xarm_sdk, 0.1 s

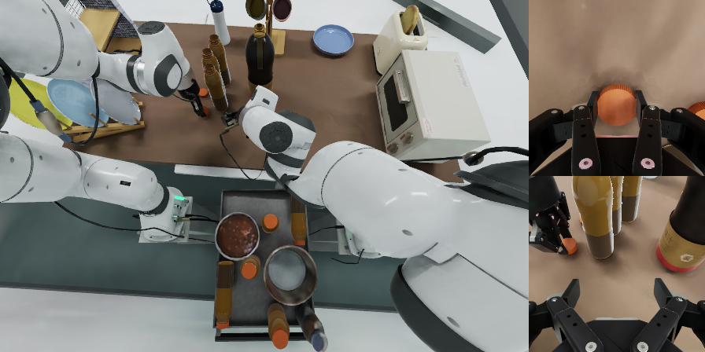R 317 111 130, 67 40 -62, 52 -86 1, 88. L 381 293 22, 3 -6 -100, 90 43 0, 41. Camera -119 -9 702, 32 2 -95, 7 -100 0
right.set_servo_cartesian([317.4, 111.2, 129.9, 179.1, -51.6, 31.7])
right.set_gripper_position(850)
left.set_servo_cartesian([381.1, 293.0, 22.1, 180.0, 3.7, 115.8])
left.set_gripper_position(401)

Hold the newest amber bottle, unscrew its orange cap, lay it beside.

right.set_servo_cartesian([318.6, 112.2, 131.6, 178.6, -52.2, 32.1])
left.set_servo_cartesian([388.2, 287.2, 17.1, 180.2, 3.7, 115.5])
left.set_gripper_position(12)
